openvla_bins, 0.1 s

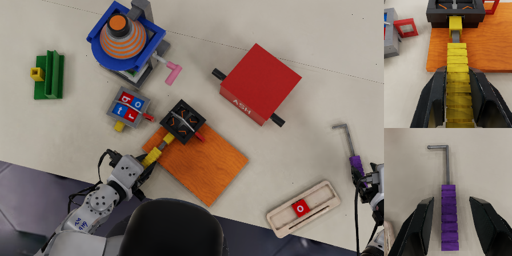R 379 89 879, -12 -62 77, 99 -16 3, 39. L -97 74 896, 56 -53 64, 76 64 -14, 20. Camera 911, 0 -23 -97

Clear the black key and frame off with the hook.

127 126 132 128 128 128 124 128 128 128 128 128 128 19
